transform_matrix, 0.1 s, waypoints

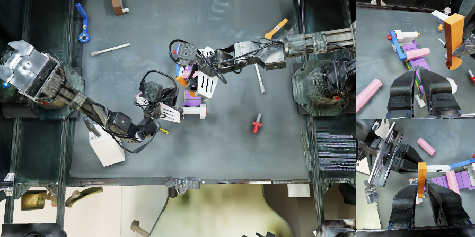R -32 4 187, -9 58 -81, 95 -20 -25, 11. L -26 42 120, 74 -51 -43, -42 -86 30, 0. Camera -291 28 1039, 18 1 -98, -1 -100 -1
right matrix: 0.308 0.947 -0.087 -0.032 0.790 -0.203 0.578 0.004 0.530 -0.247 -0.811 0.187; gripper: 0.011
left matrix: 0.528 -0.415 0.741 -0.026 0.045 -0.857 -0.513 0.042 0.848 0.304 -0.434 0.120; gripper: 0.000

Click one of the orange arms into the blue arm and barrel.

right matrix: 0.260 0.961 -0.094 -0.030 0.812 -0.165 0.560 0.002 0.523 -0.222 -0.823 0.187; gripper: 0.000
left matrix: 0.509 -0.503 0.698 -0.005 -0.081 -0.836 -0.543 0.056 0.857 0.220 -0.467 0.106
